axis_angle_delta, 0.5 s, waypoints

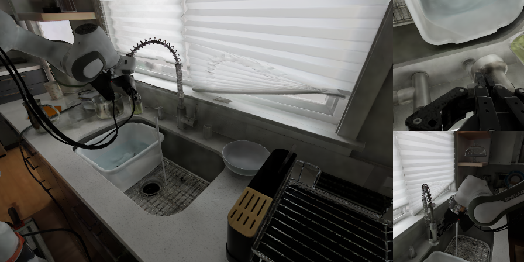R 590 217 205, 46 21 -86, 7 96 27, 1. Camera 136 -553 543, 64 56 -52, 65 -76 -1

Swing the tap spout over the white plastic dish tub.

position: 1.2 0.5 0.8; rotation: 0.86 -0.51 0.01 1.5; gripper: 0.0
